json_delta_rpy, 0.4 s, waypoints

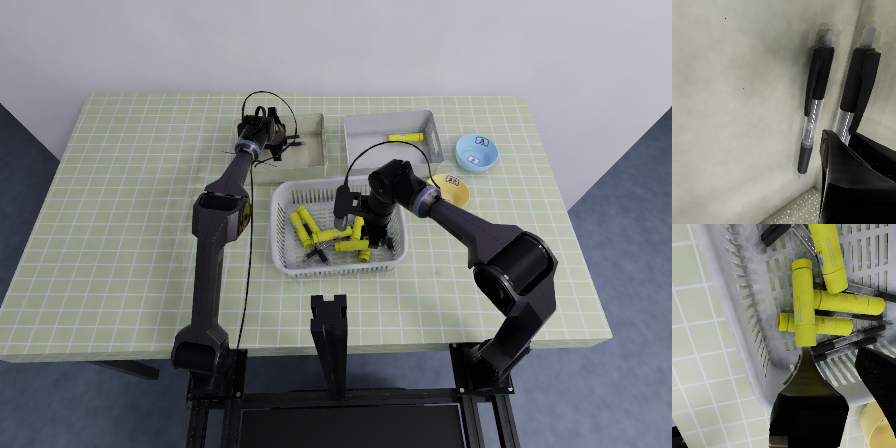R 279 -53 120, 10 8 -99, 99 -14 9, 39. L 624 190 40, 56 -9 -83, 83 9 55, 9. Camera -138 14 894, 48 2 -87, 0 -100 -2

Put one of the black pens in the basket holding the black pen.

{"right": {"position": {"x": -0.6, "y": 1.4, "z": -1.6}, "rotation": {"roll": -0.2, "pitch": 0.2, "yaw": 0.5}}, "left": {"position": {"x": 1.7, "y": -0.3, "z": -8.4}, "rotation": {"roll": -0.5, "pitch": -0.4, "yaw": 0.4}, "grip": 0.01}}
